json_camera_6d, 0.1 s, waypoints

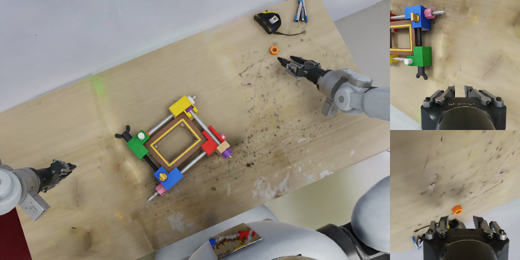R 294 -230 1268, -47 -49 73, -87 16 -46, 51. L -345 111 1104, 25 -7 97, -68 69 23, 20. Camera 1239, 0 -22 -98
{"right": {"position": [0.294, -0.230, 1.268], "rotation": [-0.105, 0.858, 0.503, -0.874, 0.161, -0.458], "gripper": 0.051}, "left": {"position": [-0.345, 0.111, 1.104], "rotation": [0.685, 0.717, -0.130, -0.684, 0.694, 0.227], "gripper": 0.020}}

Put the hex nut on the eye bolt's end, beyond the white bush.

{"right": {"position": [0.295, -0.227, 1.277], "rotation": [0.066, 0.767, 0.639, -0.884, 0.342, -0.319], "gripper": 0.052}, "left": {"position": [-0.345, 0.111, 1.104], "rotation": [0.687, 0.713, -0.141, -0.681, 0.699, 0.218], "gripper": 0.020}}
